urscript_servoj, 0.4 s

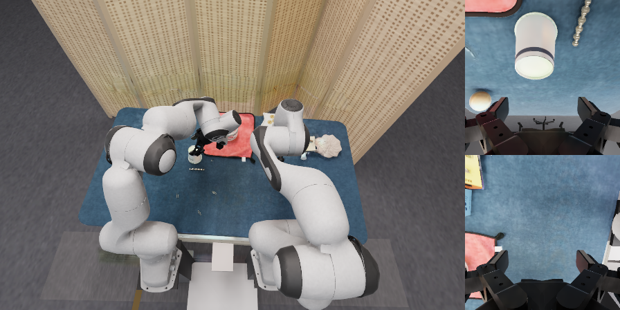R joints 1 -40 -1 -153 -1 113 44, 331 -249 307, -1 0 -100, -100 -3 1, 85. L joints -3 23 -27 -118 49 105 -11, 496 130 141, 2 67 -74, -100 4 0, 85. Camera -196 -44 1231, 51 -2 -86, -1 -100 2
servoj([0.0162, -0.6947, -0.0143, -2.6757, -0.0104, 1.9686, 0.7700]) # right
rq_move(0) # right
servoj([-0.0607, 0.3929, -0.4755, -2.0658, 0.8502, 1.8378, -0.1961]) # left
rq_move(0) # left

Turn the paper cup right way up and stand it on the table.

servoj([-0.0916, 0.4781, -0.4522, -1.9953, 0.8900, 1.7923, -0.2278]) # left
